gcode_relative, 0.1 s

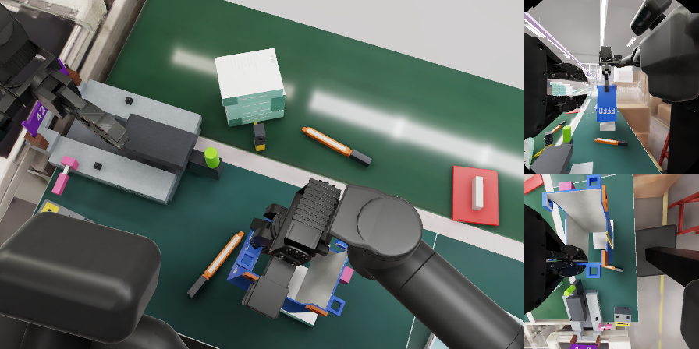R 252 -143 264, 1 25 -97, 9 96 25, 4. L 335 142 304, -26 -96 -8, 1 8 -100, 30. Camera 51 -217 1200, 32 11 -94, 34 -94 0

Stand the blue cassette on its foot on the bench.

T1 G91 G1 X2.1 Y2.1 Z7.3 A3.9 B0.0 C0.3 S0.0
T2 G91 G1 X-1.0 Y-1.1 Z-2.2 A0.1 B0.2 C0.0 S28.8
